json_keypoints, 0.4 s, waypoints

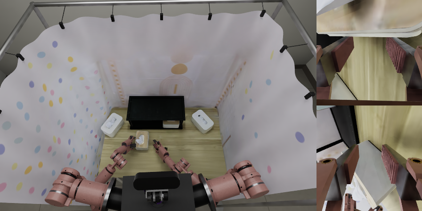R 360 18 55, 74 42 -52, -59 4 -81, 33. L 387 178 44, 54 -27 -80, -82 6 -57, 48. Camera -85 -11 1402, 50 -1 -86, -4 -100 -1
{"right": {"points": [270.9, -32.5, 117.9, 375.7, 16.7, 76.7, 344.5, 18.7, 33.8]}, "left": {"points": [323.0, 210.1, 140.1, 359.6, 180.2, 24.7, 415.1, 176.3, 63.1]}}

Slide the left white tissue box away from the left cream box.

{"right": {"points": [270.9, -31.0, 117.0, 375.5, 17.7, 74.9, 345.1, 19.6, 33.3]}, "left": {"points": [322.6, 204.8, 139.6, 358.9, 174.9, 24.1, 414.9, 170.9, 62.8]}}
